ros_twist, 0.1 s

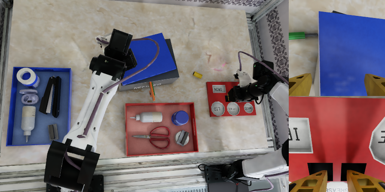R 318 -377 28, 0 -1 -100, 2 -100 1, 22. L 434 140 143, 42 -21 -88, 29 -89 35, 60. Camera 153 202 860, 20 -19 -96, -5 -98 19

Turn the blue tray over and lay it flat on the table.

right_twist: {linear: {x: 0.004, y: 0.019, z: 0.031}, angular: {x: -0.10, y: -0.50, z: 0.53}}
right_gripper: {position: 0.022}
left_twist: {linear: {x: 0.000, y: 0.000, z: 0.000}, angular: {x: 0.00, y: 0.00, z: 0.00}}
left_gripper: {position: 0.060}
